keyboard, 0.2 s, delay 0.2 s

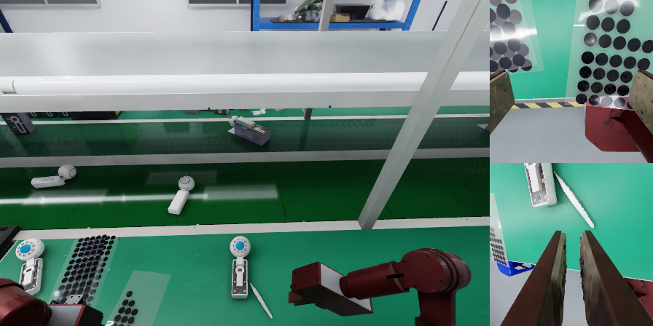R 117 575 227, -53 82 19, 82 56 -12, 7. L -359 607 171, 0 99 14, 100 0 0, 74. Base. Head 0 38. Camera 705, 0 62 78, 100 0 0

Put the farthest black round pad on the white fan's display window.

R> x1 B 10 -2 0.0
